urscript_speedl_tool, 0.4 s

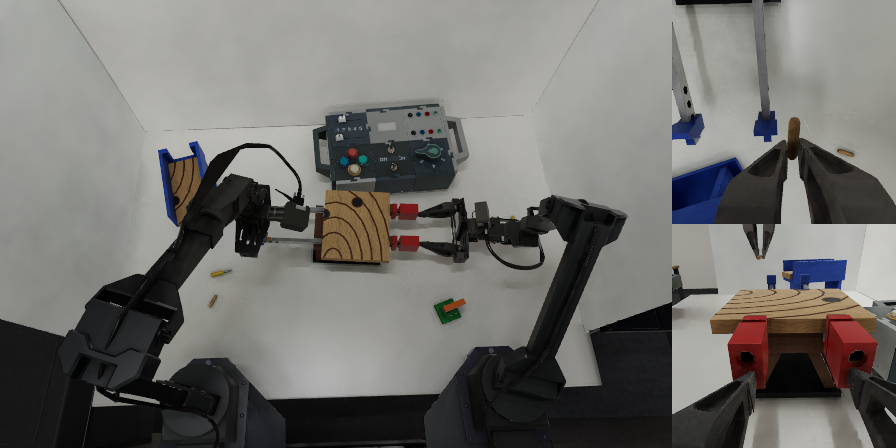R 198 922 379, -100 1 4, 4 -1 100, 66. L -169 846 332, 0 100 -2, -11 -2 -99, 6. Camera 1017, -1 92 39, 100 1 0

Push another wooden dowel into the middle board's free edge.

speedl(in_tool([0.000, 0.000, 0.000, 0.00, 0.00, 0.00]), a=5) # right
rq_move(1) # right
speedl(in_tool([0.078, -0.123, 0.007, 0.00, -0.01, -0.08]), a=5) # left
rq_move(255) # left
